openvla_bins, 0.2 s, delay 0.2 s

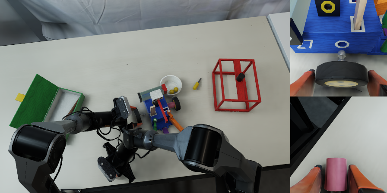R -123 278 811, -42 68 61, -64 -69 34, 24. L -35 81 871, 75 -1 67, 34 87 -36, 57. Camera 867, -4 -39 -92

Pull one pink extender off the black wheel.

128 128 128 128 128 127 95 128 128 128 128 128 128 41
